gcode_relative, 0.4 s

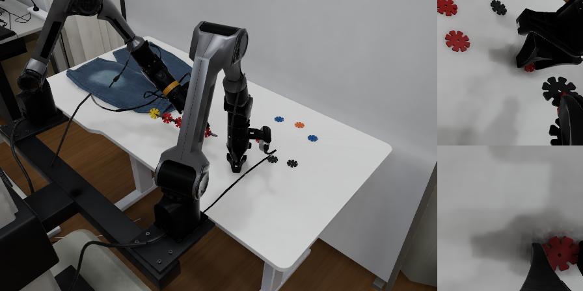R 294 -209 15, 1 0 -100, -79 -62 -1, 31. L 278 -92 107, 7 -82 -57, -74 -42 52, 1. Camera -344 -717 794, 56 51 -66, 67 -74 0

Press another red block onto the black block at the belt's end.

T1 G91 G1 X15.5 Y12.9 Z33.1 A9.4 B1.4 C0.1 S0.0
T2 G91 G1 X16.0 Y4.9 Z-0.6 A-2.8 B11.8 C9.3 S0.0
